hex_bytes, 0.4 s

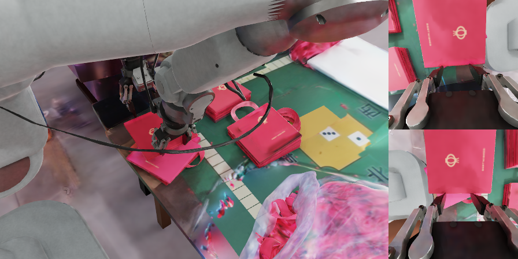R -51 694 585, -8 96 25, 86 -6 51, 62. L -131 693 717, 13 99 -12, -86 5 -51, 61. Camera 778, 0 73 68, 100 0 0

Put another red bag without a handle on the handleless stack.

8E0AA586386D81B7CE65970C5947FD7C27D578B64A
